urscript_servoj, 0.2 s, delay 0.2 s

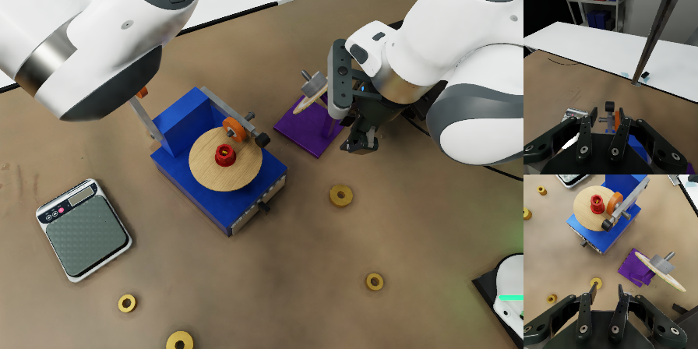R joints 50 -15 -21 -153 -3 151 -31, 399 -293 198, 16 15 -98, 87 -48 7, 50. L joints -60 32 16 -78 35 119 -84, 625 56 339, 60 25 -76, 38 -93 -1, 50. Camera 136 4 788, 39 -18 -90, -42 -91 0
servoj([0.8649, -0.2562, -0.3684, -2.6666, -0.0563, 2.6422, -0.5396]) # right
rq_move(115) # right
servoj([-1.0542, 0.5607, 0.2834, -1.3531, 0.6025, 2.0798, -1.4614]) # left
rq_move(112) # left

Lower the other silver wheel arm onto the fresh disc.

servoj([0.8649, -0.2562, -0.3684, -2.6656, -0.0586, 2.6412, -0.5367]) # right
rq_move(113) # right
servoj([-1.0167, 0.6106, 0.2837, -1.3456, 0.6000, 2.1408, -1.4605]) # left
rq_move(125) # left
